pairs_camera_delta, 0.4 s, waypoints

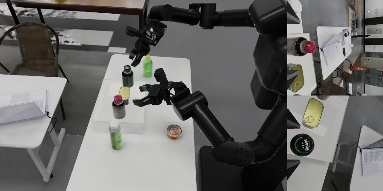R -60 -186 1315, -55 67 49, -22 -69 69, 59. L -31 0 1123, -90 4 43, 29 -67 68, 83. Camera 1050, 0 -71 -70

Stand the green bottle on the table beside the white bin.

R: position x=+21 y=-2 z=+32 rotation rx=+0.2 ry=+0.2 rz=+4.8 grip=+1 | L: position x=+0 y=+1 z=+1 rotation rx=-0.2 ry=+0.2 rz=-0.1 grip=+1
